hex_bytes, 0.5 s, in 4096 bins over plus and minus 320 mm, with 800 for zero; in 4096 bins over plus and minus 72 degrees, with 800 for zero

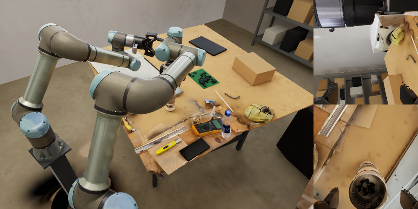R 86 781 989, -1 100 0, -90 0 43, 88. L 33 638 1144, 98 13 -18, -11 99 9, 87. Camera 993, 0 69 72, 100 0 0

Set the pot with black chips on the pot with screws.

7FF80374A80080080000580080080080080080000F
